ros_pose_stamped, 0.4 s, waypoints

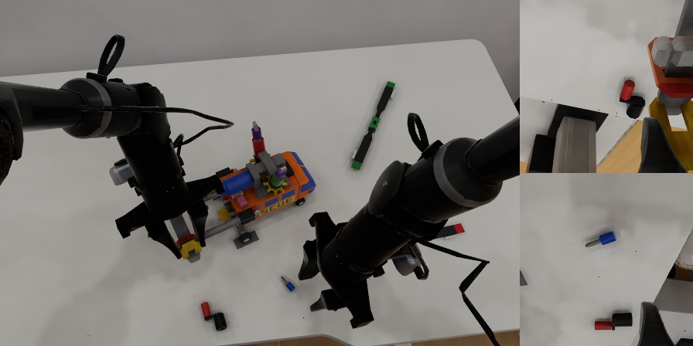R 194 -71 108, -7 35 -94, -98 -19 0, 38. L 281 97 108, -38 -17 -91, 36 -93 2, 30. Camera 19 24 718, 51 -6 -86, -11 -99 0
right_pose: {position: {x: 0.1939, y: -0.0713, z: 0.1080}, orientation: {x: -0.760, y: 0.625, z: 0.138, w: 0.114}}
right_gripper: {position: 0.0378}
left_pose: {position: {x: 0.2811, y: 0.0968, z: 0.1082}, orientation: {x: 0.961, y: 0.177, z: -0.208, w: 0.050}}
left_gripper: {position: 0.0296}

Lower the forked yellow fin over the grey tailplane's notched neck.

right_pose: {position: {x: 0.1940, y: -0.0712, z: 0.1081}, orientation: {x: -0.759, y: 0.625, z: 0.138, w: 0.115}}
left_pose: {position: {x: 0.2819, y: 0.0966, z: 0.1020}, orientation: {x: 0.961, y: 0.178, z: -0.205, w: 0.051}}
left_gripper: {position: 0.0188}
